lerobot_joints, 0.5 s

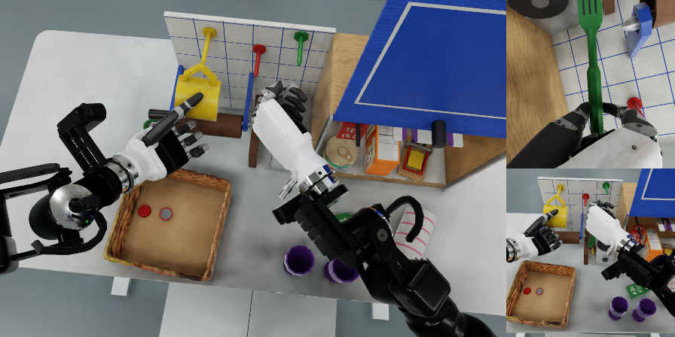R joints 33 -5 49 100 137 12 18, 497 -17 196, 91 -8 -41, 19 96 23, 4, tips -3 153 190, -4 161 211, -19 118 166, -41 124 160, -62 131 156. L joints -69 54 -8 -118 -72 33 -25, 459 117 222, 78 -57 25, 38 12 -92, 63, tips 13 106 204, 12 185 213, 27 115 170, 49 119 164, 70 124 158. Camera 176 0 757, 32 3 -95, 13 -99 1
{"right_j1.pos": 33.2, "right_j2.pos": -4.6, "right_j3.pos": 49.2, "right_j4.pos": 99.6, "right_j5.pos": 137.3, "right_j6.pos": 12.5, "right_j7.pos": 17.8, "right_grip.pos": 4, "right_thumb_x.pos": -3.3, "right_thumb_y.pos": 153.0, "right_thumb_z.pos": 189.6, "right_index_x.pos": -3.9, "right_index_y.pos": 161.3, "right_index_z.pos": 210.8, "right_middle_x.pos": -19.5, "right_middle_y.pos": 118.0, "right_middle_z.pos": 166.2, "right_ring_x.pos": -41.2, "right_ring_y.pos": 123.5, "right_ring_z.pos": 160.3, "right_little_x.pos": -62.5, "right_little_y.pos": 131.1, "right_little_z.pos": 156.0, "left_j1.pos": -69.1, "left_j2.pos": 53.8, "left_j3.pos": -8.3, "left_j4.pos": -117.9, "left_j5.pos": -72.5, "left_j6.pos": 32.6, "left_j7.pos": -25.2, "left_grip.pos": 66, "left_thumb_x.pos": 12.5, "left_thumb_y.pos": 105.7, "left_thumb_z.pos": 204.1, "left_index_x.pos": 12.3, "left_index_y.pos": 184.9, "left_index_z.pos": 213.4, "left_middle_x.pos": 26.9, "left_middle_y.pos": 115.3, "left_middle_z.pos": 169.8, "left_ring_x.pos": 48.7, "left_ring_y.pos": 119.5, "left_ring_z.pos": 163.8, "left_little_x.pos": 70.2, "left_little_y.pos": 124.4, "left_little_z.pos": 157.7}

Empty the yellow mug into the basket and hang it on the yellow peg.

{"right_j1.pos": 33.1, "right_j2.pos": -4.6, "right_j3.pos": 49.1, "right_j4.pos": 99.6, "right_j5.pos": 137.4, "right_j6.pos": 12.5, "right_j7.pos": 17.9, "right_grip.pos": 0, "right_thumb_x.pos": -3.3, "right_thumb_y.pos": 152.4, "right_thumb_z.pos": 190.2, "right_index_x.pos": -3.9, "right_index_y.pos": 161.2, "right_index_z.pos": 210.8, "right_middle_x.pos": -19.5, "right_middle_y.pos": 118.0, "right_middle_z.pos": 166.2, "right_ring_x.pos": -41.2, "right_ring_y.pos": 123.5, "right_ring_z.pos": 160.3, "right_little_x.pos": -62.5, "right_little_y.pos": 131.1, "right_little_z.pos": 156.0, "left_j1.pos": -71.1, "left_j2.pos": 52.5, "left_j3.pos": -5.8, "left_j4.pos": -115.5, "left_j5.pos": -71.2, "left_j6.pos": 31.4, "left_j7.pos": -25.3, "left_grip.pos": 20, "left_thumb_x.pos": 12.5, "left_thumb_y.pos": 105.6, "left_thumb_z.pos": 204.1, "left_index_x.pos": 12.3, "left_index_y.pos": 184.5, "left_index_z.pos": 213.5, "left_middle_x.pos": 26.9, "left_middle_y.pos": 115.3, "left_middle_z.pos": 169.8, "left_ring_x.pos": 48.7, "left_ring_y.pos": 119.5, "left_ring_z.pos": 163.8, "left_little_x.pos": 70.2, "left_little_y.pos": 124.4, "left_little_z.pos": 157.7}
